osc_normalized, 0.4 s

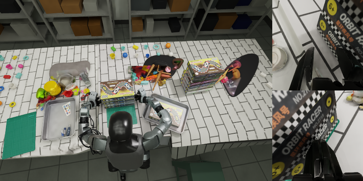R 390 -53 31, 50 76 -42, 65 -65 -39, 0. L 369 206 28, 66 -44 -61, -43 -88 18, 39. Camera -146 -48 1065, 49 -2 -87, -3 -100 1

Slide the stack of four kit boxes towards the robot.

[0.108, -0.268, 0.127, -0.115, 0.007, -0.097, 1.00, -0.036, 0.251, 0.078, 0.126, 0.028, 0.137, 0.01]
